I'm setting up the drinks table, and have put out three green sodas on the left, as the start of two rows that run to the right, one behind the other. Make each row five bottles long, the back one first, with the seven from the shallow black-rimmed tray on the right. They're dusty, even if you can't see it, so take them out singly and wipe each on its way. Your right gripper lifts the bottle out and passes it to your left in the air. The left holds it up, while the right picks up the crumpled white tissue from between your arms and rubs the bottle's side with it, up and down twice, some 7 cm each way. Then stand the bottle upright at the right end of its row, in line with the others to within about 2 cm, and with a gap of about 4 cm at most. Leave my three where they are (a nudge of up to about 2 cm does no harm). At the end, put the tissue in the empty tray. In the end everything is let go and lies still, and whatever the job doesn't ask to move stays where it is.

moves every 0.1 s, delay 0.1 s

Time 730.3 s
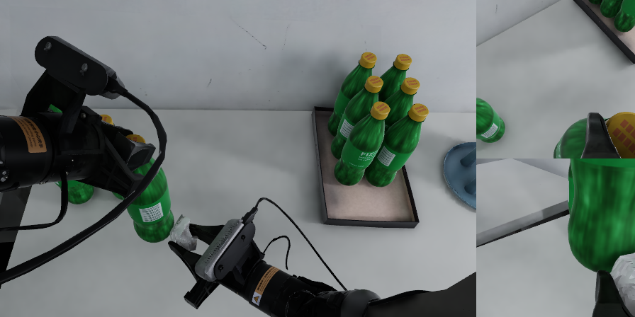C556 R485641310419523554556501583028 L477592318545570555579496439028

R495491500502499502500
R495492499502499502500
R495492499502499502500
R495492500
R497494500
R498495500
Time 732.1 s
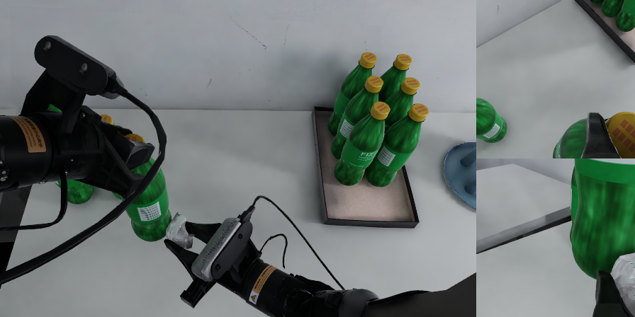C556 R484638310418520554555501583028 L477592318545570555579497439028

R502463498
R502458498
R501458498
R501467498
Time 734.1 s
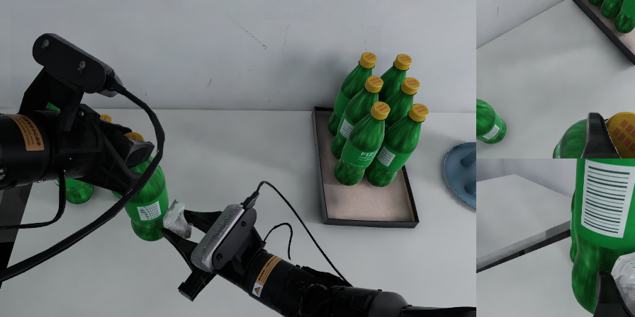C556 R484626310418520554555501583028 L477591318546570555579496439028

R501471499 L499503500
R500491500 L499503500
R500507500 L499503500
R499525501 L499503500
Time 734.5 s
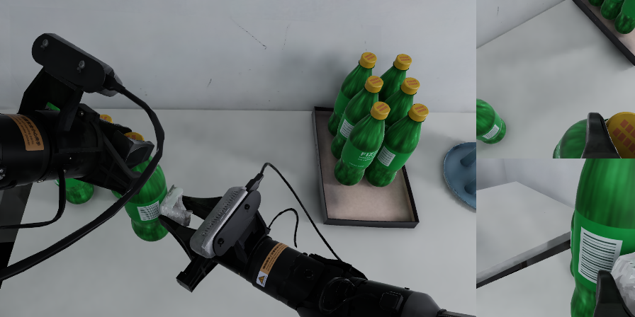C556 R484618310418520554555501583028 L477591318546570555580496440028

R499539501 L499502500
R499552501
R501561501498500496500 L501498500
R502557500496500495500 L501496500
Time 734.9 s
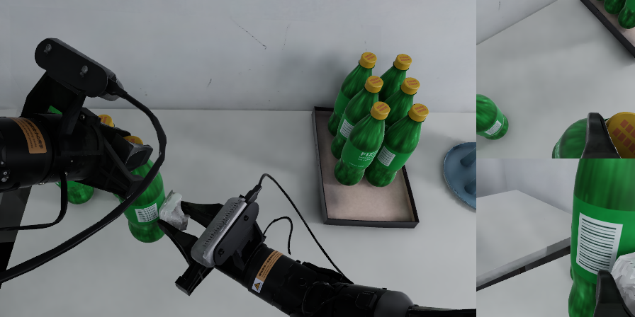C556 R483624310417514554555500584027 L477593318544571555580497440028

R503549499496500494500 L502496500
R503534498496500495500 L501496500
R504525498496500495500 L501496500
R504520498496500495500 L501497500
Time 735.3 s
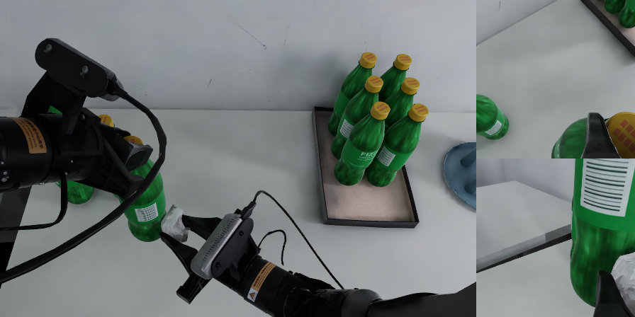C556 R482634311417514554555500583027 L477593318544571555580497440028

R505520498496500495500 L501497500
R505520498496500495500 L501498500
R505521498496500495500 L501498500
R503517498496500495500
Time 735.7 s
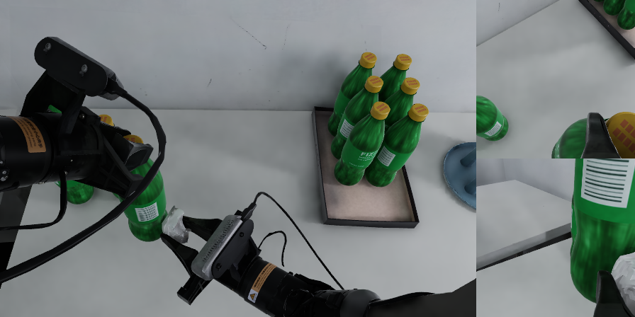C556 R483635310418515554555500583027 L477592318545571555580497439028

R502511499497500497500
R501506499
R501504500
R501502500
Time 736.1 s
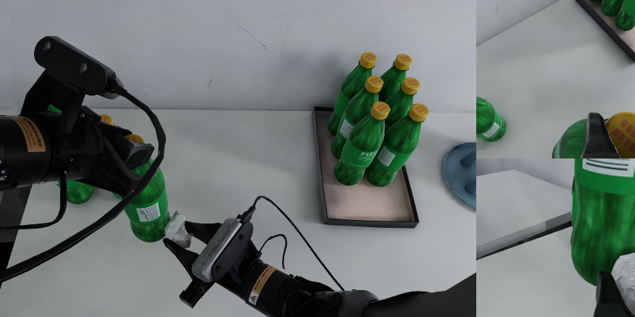C556 R483638310418519554555501583027 L477592318545571555579496439028

hold
hold
hold
hold
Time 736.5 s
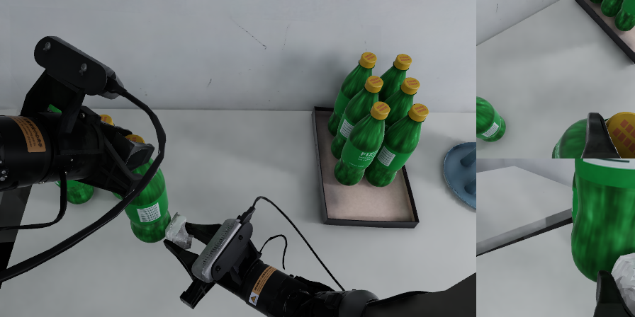C556 R483639310418520554555500584027 L477592318545571555579496439028

hold
R511502494497500495500
R523504487494500490500
R535523494486504480500 L501501510500499501490
R541540504481508473500 L501503520501498503490
R549552512476512468500 L502509544501495504490
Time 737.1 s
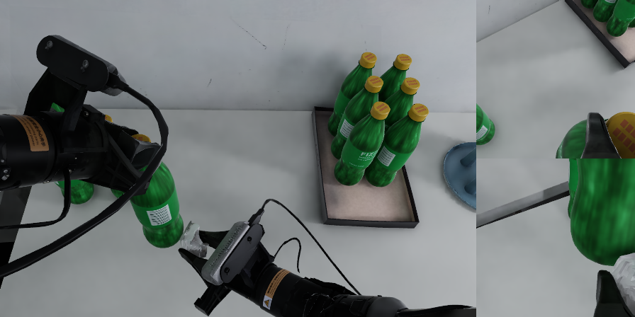C556 R491643308423537552556500583027 L480591318548569554579491440028

R553554514474514468500 L502515565501492505490
R558545509473515470500 L500522580501490505490
R562539503472515471500 L497525585502490505490
R560533494472514473500 L491530584502490505490
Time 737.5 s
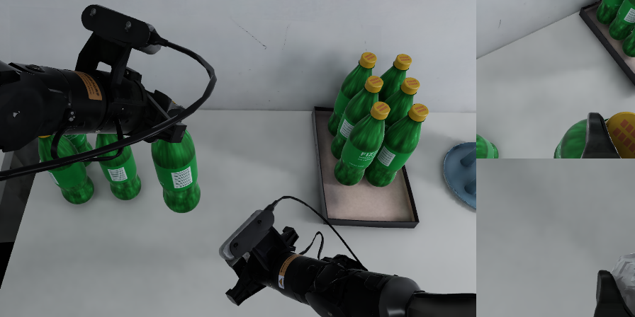C556 R510661311453576544569500573027 L485595337545570556584490446028

R556528488473513475500 L487533581501490505490
R536528490483508485500 L475538574501490505490
R518529495492504493500 L465541568501490505490
R504522500 L450532550501489505490
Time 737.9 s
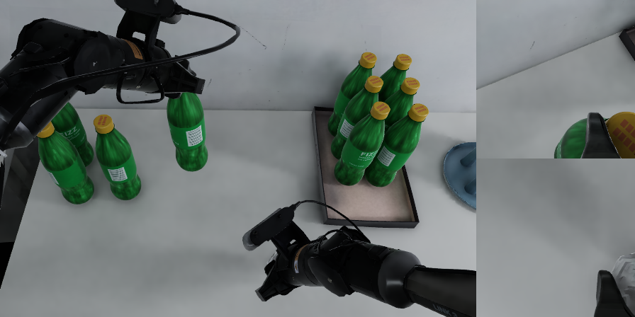C556 R526672308479595525578500563027 L484608363538570560589489456028

R500515502 L439522534501488506490
R499507503501500501519 L432512514502488506490
R498502503502500501519 L429508501502489506490
R498499502501500501531 L433508492501490506490
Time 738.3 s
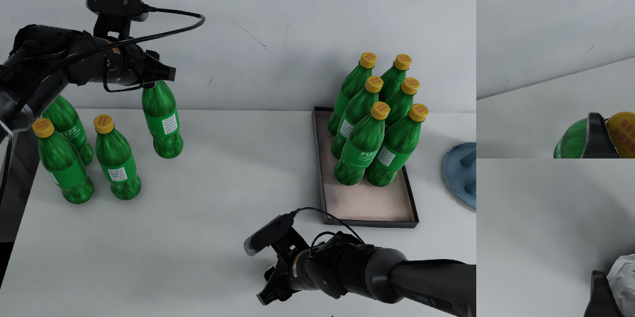C556 R527677307481595524578500562039 L469617375529571564595489470028

R498498502501500502522 L438507488501491506490
R500482499501500502515 L452503488501494506490
R501466498501500502506 L465500490502496506490
R501470498 L477498493502499505490
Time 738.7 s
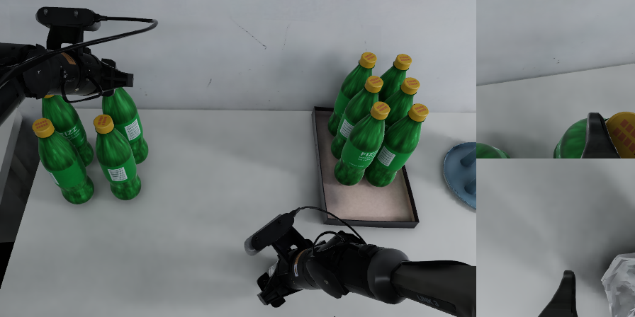C556 R527674307480595524578500563068 L452621373520571567598490481028

R500482499 L485497494501500505490
R498492501 L487497495501501505490
R497494502 L488497495501501505490
R497495502 L487497495501501506490
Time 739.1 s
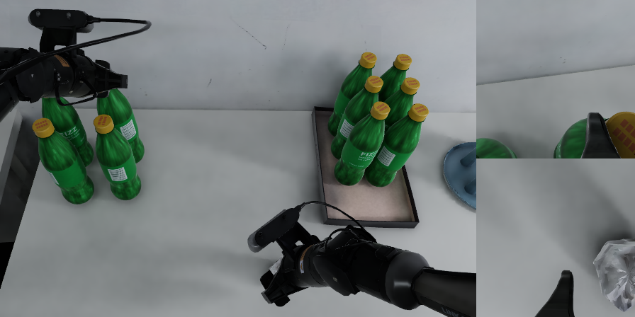C556 R528670306481595524578500563070 L451621372520571568598489482028

R497495502 L488497495500501506490
R498496502 L489498496500501505490
R499497502 L491500497500501504490
R499498501 L494502497499501503490
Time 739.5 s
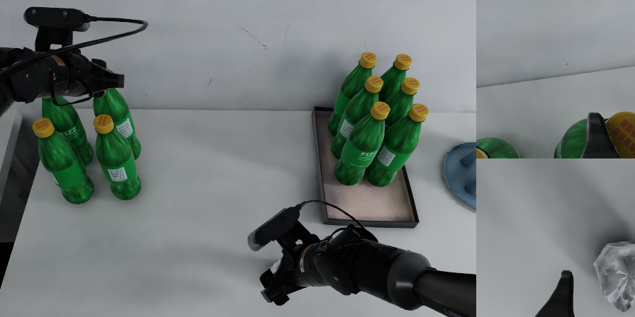C556 R528669307480595524578500563070 L450619372519570569598492482028

L497503498
L500503498
L501502499
hold
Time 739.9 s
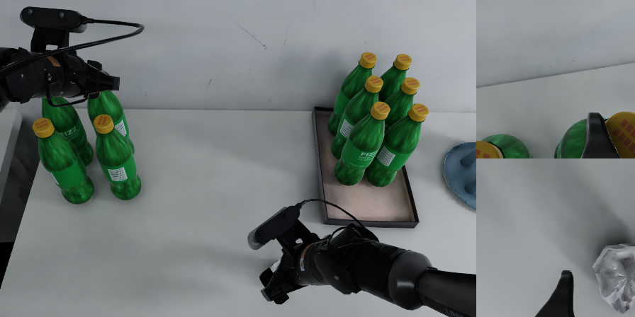C556 R527668307479595525578500563070 L448619371518571568598494481028

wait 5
R499496510504503503500 L496508504500499500490
R499492520508506508500 L493516507500498500490
R502482539517512514495 L493520507
R507474554524516518495 L494522507
R516467559528519519493 L497517505
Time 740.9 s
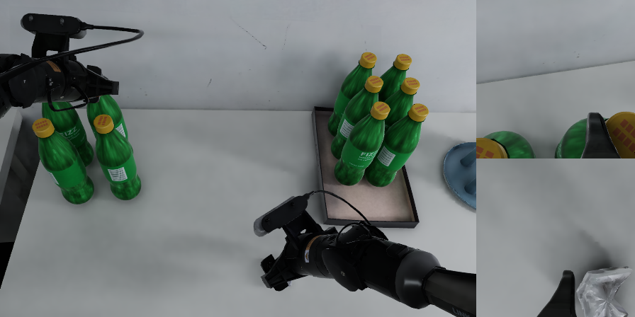C556 R528665314474589536583502556067 L447623371517572568598494482028

R524462560530520517500 L499511504
R535457555531521514495 L500505504501499499514
R544454551531522511500 L500503504501499499512
R554451544532523508494 L500502503500499499524
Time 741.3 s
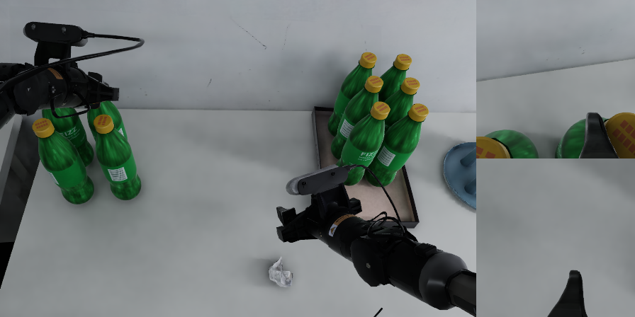C556 R535653334471567568593503537060 L446624373516569570598495482034

R560449538532523506500 L500515497495500500515
R564449528531523503495 L499524485489500502508
R565449520530523501500 L498522476487500503500
R553460510523519499500 L495513462486500504500
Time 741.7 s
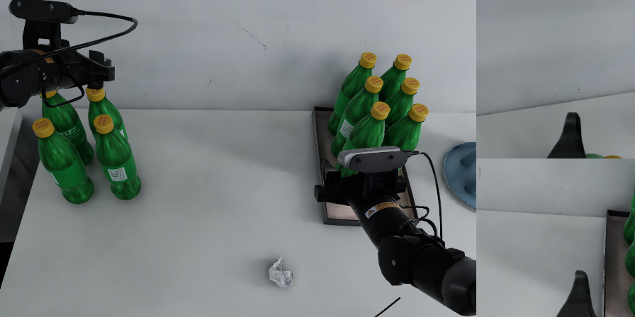C556 R553637346488538592599502512054 L446614374517561577598495482053

R540470504517514499500 L492508451485500506500
R523484500510508499500 L493516455484500506500
R512493499505504498500 L494525463483500506500
R506497499503502499500 L497538476483500505500
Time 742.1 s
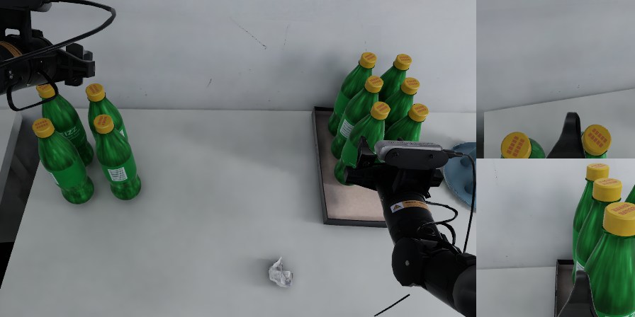C556 R565629349501522598600501498053 L444601364515560579598498483053

R505499499 L498545484482500504500
R505499499 L500548489483500503500
R504500498 L500547491483500503500
R503500499 L500546491484500503500
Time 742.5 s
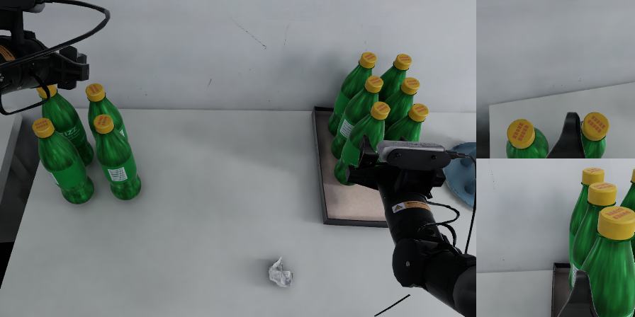C556 R566628349503520598600501497053 L443600361514561578599499483053

L500546491484500503500
L500540493486500502500
L500528496490500501500
L500514498495500501500
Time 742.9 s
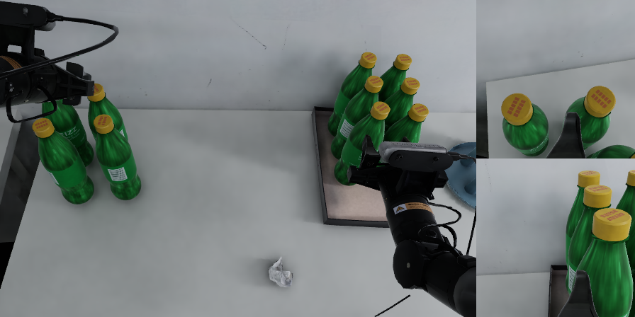C556 R566628349503519598600501496053 L443609359513569571599499483053

L500504500
hold
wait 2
R500507513
R500512525
